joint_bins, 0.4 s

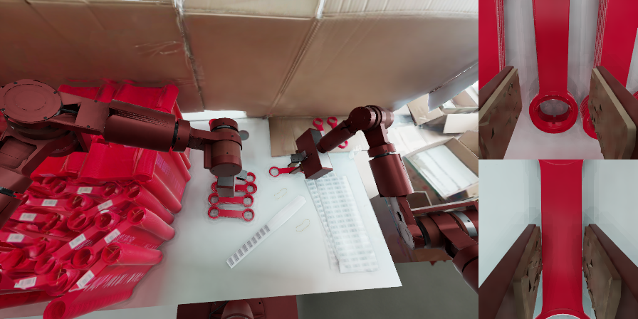R joints 149 -80 -109 -62 44 102 -78, 496 -195 30, -3 38 -93, 100 10 0, 19. L joints -12 104 28 -74 -99 63 7, 427 27 65, 0 0 -100, -100 6 0, 33. Base. Head 0 62. Camera 179 -1 688, 47 -1 -88, 0 -100 1

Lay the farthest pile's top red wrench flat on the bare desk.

127 126 131 128 125 129 127 0 132 129 131 131 130 126 129 112 128 128 128 128 128
